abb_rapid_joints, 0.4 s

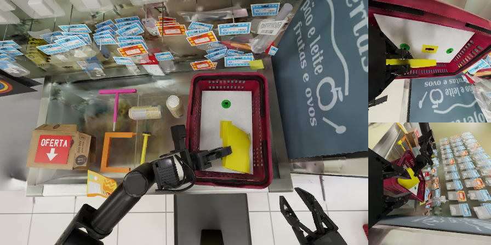R joints 77 -37 -10 -125 -25 -41 10, 216 -240 263, 89 45 -13, 44 -89 -6, 47. L joints -14 33 -39 -115 111 33 39, 360 -75 180, 29 -76 -58, -5 -62 79, 15. Camera 296 -6 882, 24 12 -96, -1 -99 -13
T_ROB_R: MoveAbsJ [77.4,-37.2,-9.9,-124.6,-24.7,-41.0,9.7], vmax, fine, tool0;
T_ROB_R: g_MoveTo 46.9;
T_ROB_L: MoveAbsJ [-13.8,33.2,-38.5,-115.3,111.4,32.8,38.8], vmax, fine, tool0;
T_ROB_L: g_MoveTo 15.1;

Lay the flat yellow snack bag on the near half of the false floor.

T_ROB_R: g_MoveTo 47.5;
T_ROB_L: MoveAbsJ [-13.7,32.9,-38.8,-115.1,111.1,32.9,38.9], vmax, fine, tool0;
T_ROB_L: g_MoveTo 8.2;
